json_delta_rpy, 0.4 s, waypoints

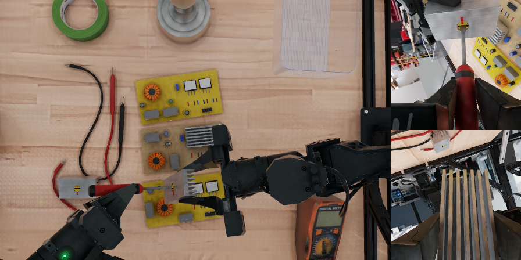R -85 -13 171, -19 95 -24, -94 -10 34, 44. L -88 78 206, 62 -63 -47, -20 45 -87, 17. Camera -4 -11 704, 3 -4 -100, 1 -100 4

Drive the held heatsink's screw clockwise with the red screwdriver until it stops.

{"right": {"position": {"x": 0.3, "y": -0.8, "z": -2.0}, "rotation": {"roll": -0.4, "pitch": 0.0, "yaw": 0.0}, "grip": 0.00}, "left": {"position": {"x": -24.1, "y": 24.6, "z": -0.6}, "rotation": {"roll": 1.1, "pitch": 14.7, "yaw": 3.9}, "grip": 0.00}}
